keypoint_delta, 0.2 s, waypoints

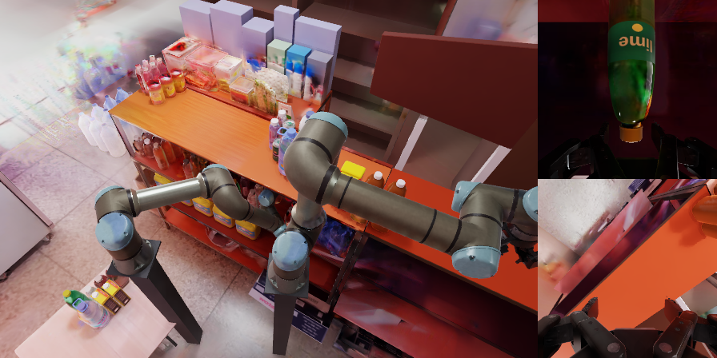R 663 787 406, 38 91 18, -26 -9 96, 88. L 146 1320 1171, 53 12 84, -84 0 54, 60. Camera 1541, 0 77 63, 100 0 0

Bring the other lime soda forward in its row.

R500500500500500500500500500 L502500503503500497496500502
